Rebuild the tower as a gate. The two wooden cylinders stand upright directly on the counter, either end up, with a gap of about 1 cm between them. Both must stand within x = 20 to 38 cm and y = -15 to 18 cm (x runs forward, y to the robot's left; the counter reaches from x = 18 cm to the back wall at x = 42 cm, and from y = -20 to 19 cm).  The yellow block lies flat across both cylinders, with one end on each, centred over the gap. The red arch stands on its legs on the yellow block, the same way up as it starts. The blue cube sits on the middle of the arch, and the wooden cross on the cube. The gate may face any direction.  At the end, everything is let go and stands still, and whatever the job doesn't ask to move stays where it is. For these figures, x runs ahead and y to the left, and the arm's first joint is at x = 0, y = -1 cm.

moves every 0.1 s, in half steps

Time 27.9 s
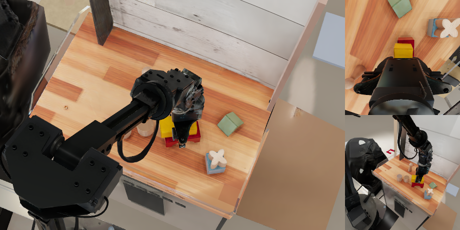C570 R500706320501600499487501599031

R495504495499502502487
R495504496499500502493
R495504495499500502492
R495504495498500501492
R500480500500502500490
R503458505504502499490
R476460506502504501490
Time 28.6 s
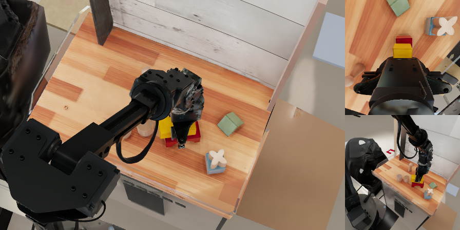C570 R500703319501600498488502599028

R449466505502506499490
R435480511502502499490
R435492511502498499490
R454496510
R462496504
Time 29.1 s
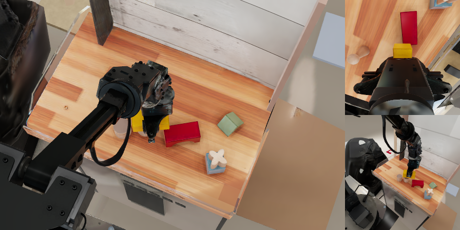C570 R488701320501600499492501600028

R467496506
R469498506502494499490
R474498505502494499490
R478498504
R486496505
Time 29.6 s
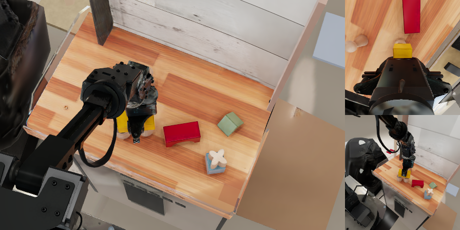C570 R483702320501600498490502599028

R493500504
R493506504500498500490
R493510504
R493510502
R495506503
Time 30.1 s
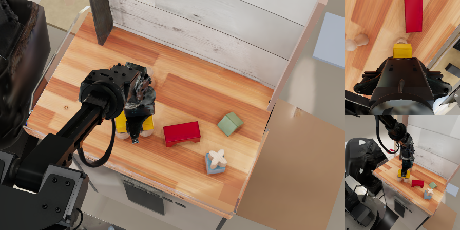C570 R482703321501600499489501599028

R495502503
R495498503
R495498503
R495498503
R495498503
hold
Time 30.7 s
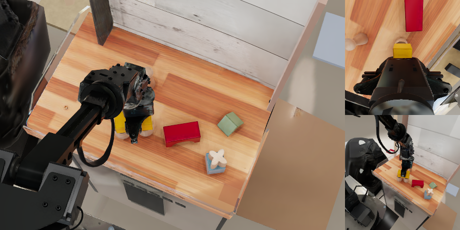C570 R482703321501600499489501599028

hold
hold
hold
R499506504
R499514504498498499490
R497516503
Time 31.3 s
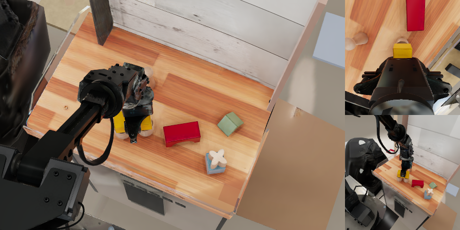C570 R481704321501600499488501599028

R497512503
R501506504
R501504502
R500502500500500500514
R501502502500500500509
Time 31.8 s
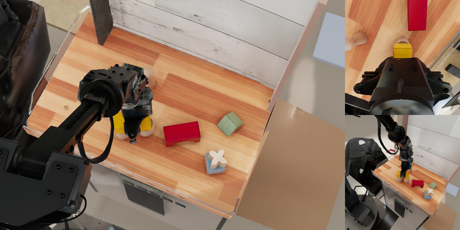C570 R481706321501600498488502599031

R501502502500500500506
hold
hold
hold
R501478502502498499509
R500458506504498499509
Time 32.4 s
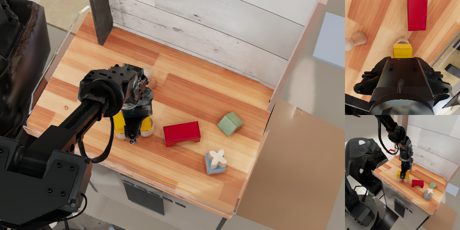C570 R481705321501600498488502599043

R518444501502496499506
R537434500502494499500
R560460494502494501500
R575488491502496501500
R557500489
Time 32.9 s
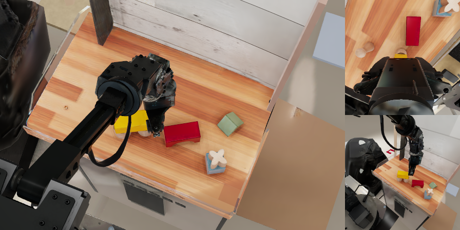C570 R491696321502600501482499598046

R547514488498502499500
R544524489
R544524491498498499500
R531516494
R518518495
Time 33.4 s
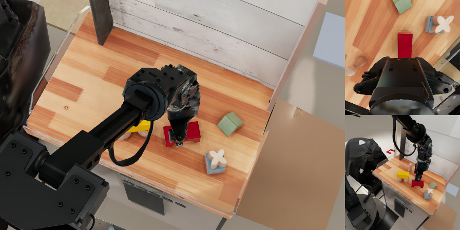C570 R499701319501600499481501598046

R512522495
R510520494498500501500
R508518494
R505516495
R506516493
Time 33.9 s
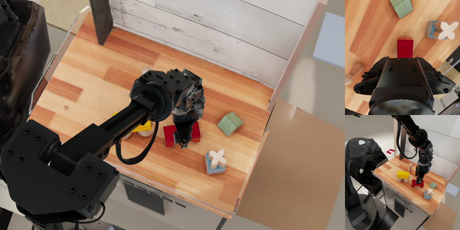C570 R500704319502600499481501598046

R505514495
R506516493
R504510493
R502506494
R501502496
